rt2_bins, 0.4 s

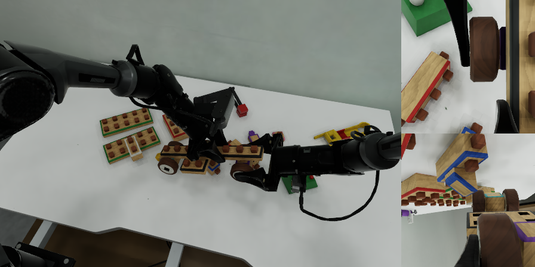R 310 -66 134, 3 86 -51, -99 10 11, 75. L 317 -9 151, -14 -65 -74, -99 10 11, 31. Camera 21 -22 643, 56 12 -82, 21 -98 0

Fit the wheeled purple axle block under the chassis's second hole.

0 129 130 132 128 128 128 167 128 128 128 128 128 128 254
